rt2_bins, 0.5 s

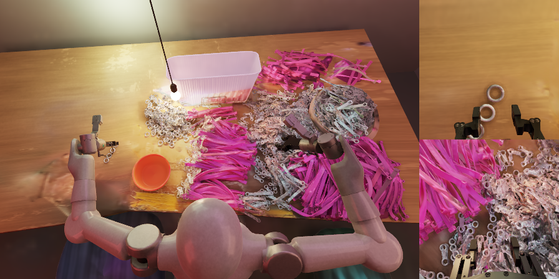R 460 -312 232, 39 41 -82, 73 -68 0, 42. L 489 564 63, 37 8 -92, 20 -98 -1, 41. Camera 55 3 1198, 39 2 -92, 3 -100 -1

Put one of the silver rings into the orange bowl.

0 128 128 128 128 128 128 101 135 129 115 128 128 129 102
